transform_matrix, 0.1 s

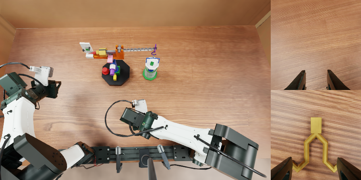R 164 -1 33, 28 6 -96, 20 -98 0, 54. L 323 396 138, 65 -13 -74, -18 -98 1, 26. Camera 61 25 785, 32 0 -95, -2 -100 -1
right matrix: 0.940 0.198 0.278 0.164 0.188 -0.980 0.060 -0.001 0.284 -0.004 -0.959 0.033; gripper: 0.054
left matrix: 0.734 -0.182 0.655 0.323 -0.130 -0.983 -0.128 0.396 0.667 0.009 -0.745 0.138; gripper: 0.026

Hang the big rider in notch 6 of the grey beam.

right matrix: 0.942 0.190 0.278 0.166 0.181 -0.982 0.059 0.000 0.285 -0.005 -0.959 0.027
left gripper: 0.027
